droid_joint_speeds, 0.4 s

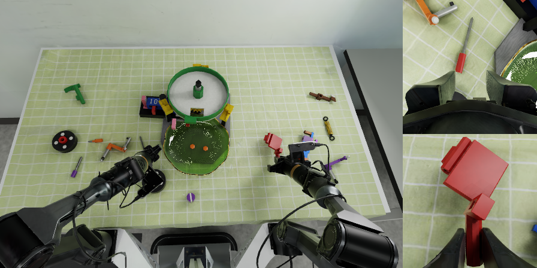R joints -20 77 -16 -90 -16 69, 254 -319 47, 58 8 -81, 10 -99 -3, 14. L joints -40 83 -40 30 33 79, 263 154 81, 46 1 -89, 55 -79 28, 40. Camera -3 1 868, 41 -4 -91, -4 -100 3

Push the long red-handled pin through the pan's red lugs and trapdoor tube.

[0.00, 0.00, 0.00, 0.00, 0.00, 0.00, 1.00, -0.09, 0.16, 0.00, 0.18, 0.03, 0.05, 0.60]
